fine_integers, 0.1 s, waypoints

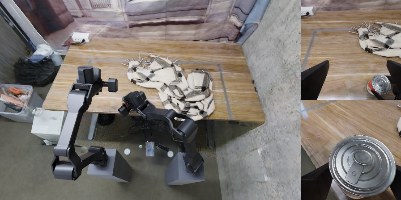R 352 138 76, 56 61 -56, 74 -67 0, 62. L 345 235 298, 80 -3 -60, -4 -100 0, 86. Camera -130 -31 942, 50 2 -87, 5 -100 0
35152,13817,7572,-22760,-10042,-12018,6173,34540,23474,29827,27880,-556,14005,8554

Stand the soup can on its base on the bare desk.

35148,13822,7328,-22742,-10127,-11967,2198,34535,23571,29966,27857,-528,14118,8596
